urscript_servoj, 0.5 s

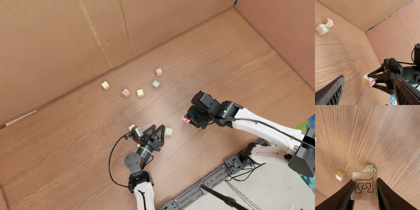R joints 22 82 56 -42 -12 94, 293 -100 124, 31 33 -89, -87 -28 -41, 29. L joints -13 85 24 51 47 -50, 320 48 184, 49 -86 -11, -43 -34 84, 64. Camera 199 127 958, 26 -16 -95, -53 -85 0
servoj([0.3903, 1.4350, 0.9821, -0.7361, -0.2043, 1.6394]) # right
rq_move(180) # right
servoj([-0.2303, 1.4826, 0.4231, 0.8972, 0.8128, -0.8768]) # left
rq_move(89) # left

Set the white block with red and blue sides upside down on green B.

servoj([0.2732, 1.6649, 1.1539, -0.4904, -0.9056, 1.7191]) # right
rq_move(209) # right
servoj([-0.2219, 1.5051, 0.4443, 0.9281, 0.8461, -0.9276]) # left
rq_move(88) # left
